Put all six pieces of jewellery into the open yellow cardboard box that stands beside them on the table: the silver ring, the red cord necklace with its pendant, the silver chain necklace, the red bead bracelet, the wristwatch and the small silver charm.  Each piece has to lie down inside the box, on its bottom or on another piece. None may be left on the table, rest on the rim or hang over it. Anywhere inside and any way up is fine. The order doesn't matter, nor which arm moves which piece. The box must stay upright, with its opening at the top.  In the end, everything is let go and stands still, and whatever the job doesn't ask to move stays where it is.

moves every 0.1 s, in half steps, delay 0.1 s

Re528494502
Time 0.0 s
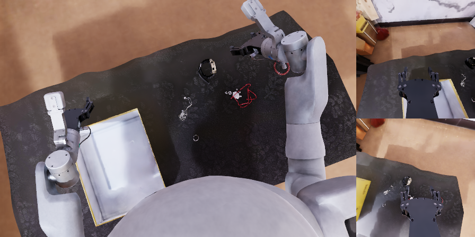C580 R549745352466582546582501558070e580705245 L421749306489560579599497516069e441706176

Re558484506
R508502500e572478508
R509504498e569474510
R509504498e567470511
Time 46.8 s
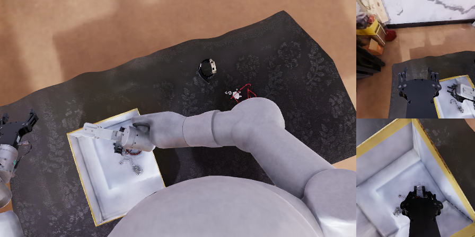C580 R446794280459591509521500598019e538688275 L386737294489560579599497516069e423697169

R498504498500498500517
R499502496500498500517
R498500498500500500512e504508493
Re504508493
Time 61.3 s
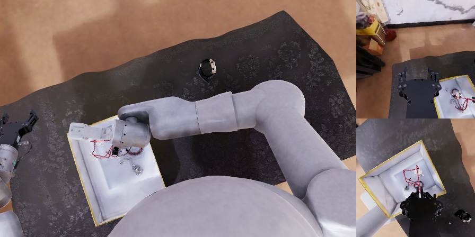C580 R450762275468595504513500599005e547682285 L386737294489560579599497516069e423697169

R486568491500508502500
R494568491500508502500
R497546493
R499538494
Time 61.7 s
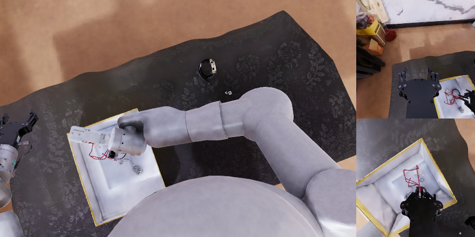C580 R447774274467594507519499598004e542685281 L386737294489560579599497516069e423697169

R498538498
R503536496
R503528496
R502522498
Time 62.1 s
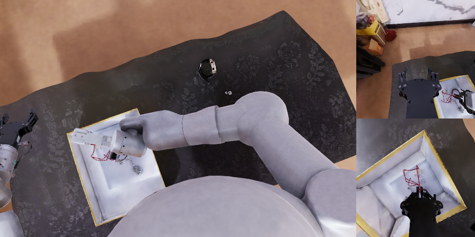C580 R446781274467594507519500598004e540686278 L386737294489560579599497516069e423697169

R500520498
R500516498e500512488
R500512498e504512489
R501512494
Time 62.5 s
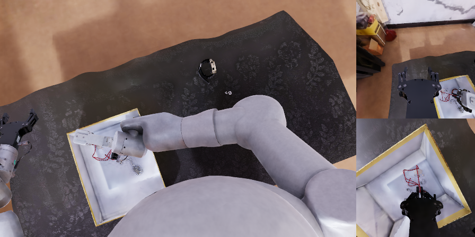C580 R446784274467594507519499598004e539687277 L386737294489560579599497516069e423697169

R500512498
R500510498
R500508498
R500506498500500502521
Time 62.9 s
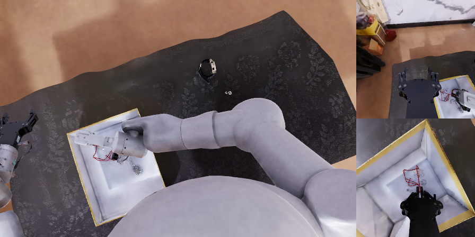C580 R446786274467594507519499598004e539688276 L386737294489560579599497516069e423697169

R500502498500500502521
R504502499498500500516
hold
R504502501
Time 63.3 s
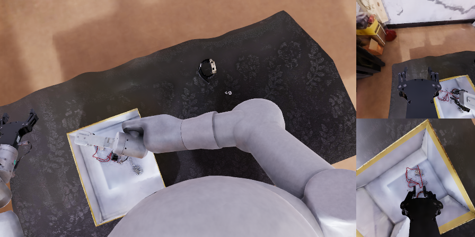C580 R446786273466594507519500598024e539688276 L386737294489560579599497516069e423697169

R504502503
R504502503
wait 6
R502464502
R505430503
R523410517502498500500
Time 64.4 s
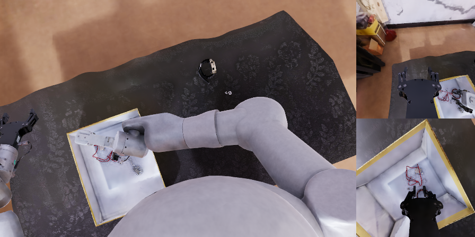C580 R447780274467594506519500598024e542687278 L386737294489560579599497516069e423697169

R545408528501498496500
R556436536501498496500
R554462535501496496500
R562478535499496494500
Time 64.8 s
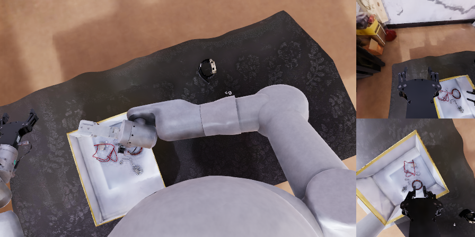C580 R458767279470595506517500599024e552684285 L386737294489560579599497516069e423697169

R538484524
R542494525500500498500e527466530
R554500525499498496500e532458535
R567502544504496493500
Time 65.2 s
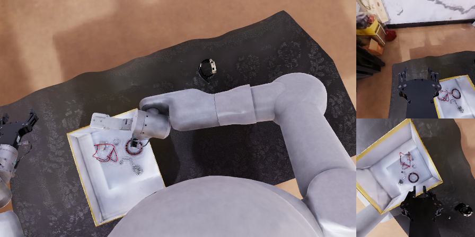C580 R469766284473596504516500599024e560679290 L386737294489560579599497516069e423697169

R542500527
R542504523501498496500
R554508525499496496500e531464520
R568510538501496494500e536458522
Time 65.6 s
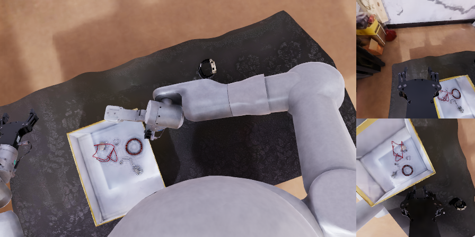C580 R477767289475597504514500599024e566674294 L386737294489560579599497516069e423697169

R545504529
R544504525501498496500
R554506525499498496500
R566508538499498494500
